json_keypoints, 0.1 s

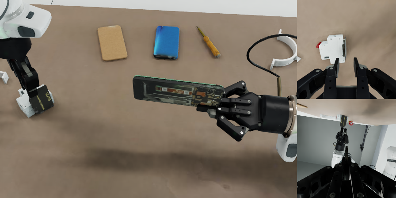R 450 -82 143, 8 100 1, -99 8 -14, 9. L 511 312 92, -10 -4 -99, -75 -65 10, 34. Camera 9 4 717, 62 4 -79, 7 -100 1
{"right": {"points": [440.3, -201.4, 142.4, 464.8, -83.1, 145.3, 435.9, -80.6, 141.2]}, "left": {"points": [522.6, 316.6, 211.3, 490.6, 294.0, 94.7, 530.8, 329.1, 89.3]}}

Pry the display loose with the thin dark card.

{"right": {"points": [435.6, -196.3, 146.4, 454.5, -77.4, 148.4, 434.5, -75.9, 147.8]}, "left": {"points": [530.5, 310.4, 194.1, 500.1, 283.0, 78.1, 539.7, 319.2, 71.7]}}
